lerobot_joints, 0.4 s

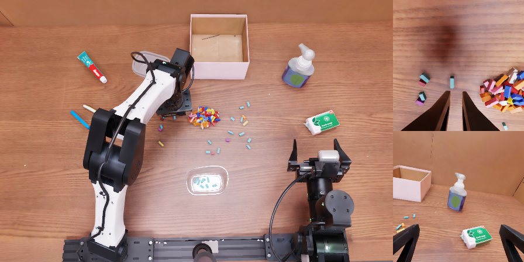R joints -3 1 0 -5 2 -12, 242 -269 178, 99 -9 -10, -7 -98 21, 91. L joints -21 127 97 -59 0 -28, 395 91 42, 2 -2 -100, 10 -99 2, 14. Camera 24 31 909, 34 0 -94, -2 -100 0
{"right_j1.pos": -2.8, "right_j2.pos": 1.0, "right_j3.pos": -0.1, "right_j4.pos": -4.7, "right_j5.pos": 1.8, "right_j6.pos": -11.8, "right_grip.pos": 100, "left_j1.pos": -21.4, "left_j2.pos": 127.2, "left_j3.pos": 96.8, "left_j4.pos": -58.7, "left_j5.pos": 0.1, "left_j6.pos": -27.8, "left_grip.pos": 16}

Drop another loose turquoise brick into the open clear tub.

{"right_j1.pos": -2.8, "right_j2.pos": 1.0, "right_j3.pos": -0.1, "right_j4.pos": -4.7, "right_j5.pos": 1.8, "right_j6.pos": -11.8, "right_grip.pos": 100, "left_j1.pos": -20.7, "left_j2.pos": 130.8, "left_j3.pos": 97.0, "left_j4.pos": -58.0, "left_j5.pos": 0.1, "left_j6.pos": -27.3, "left_grip.pos": 17}
